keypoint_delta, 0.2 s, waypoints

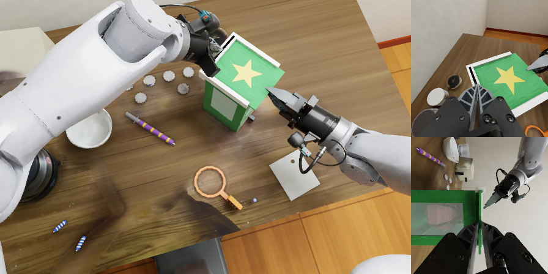R 168 663 301, -79 0 61, 0 -100 0, 4. L 52 644 384, 58 74 35, 52 1 -86, 0. Camera 870, 4 96 28, 100 -4 0

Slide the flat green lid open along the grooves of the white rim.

R543500466502495502502504502 L501506497499500500499500500
